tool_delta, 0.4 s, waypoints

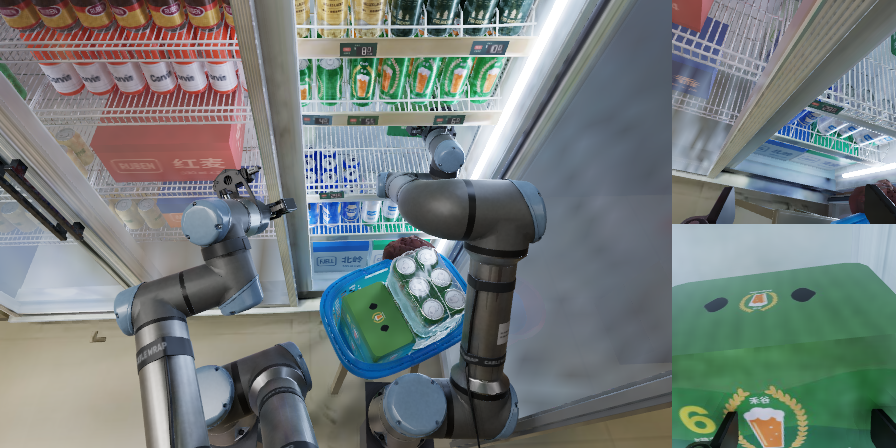R 320 924 985, 1 47 89, 99 11 -7, 88. L -130 778 523, 22 79 58, 90 -38 18, 87. Camera 984, 2 84 54, 100 -2 0

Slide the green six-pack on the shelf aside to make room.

R510507518509499490500 L500499500499500501500
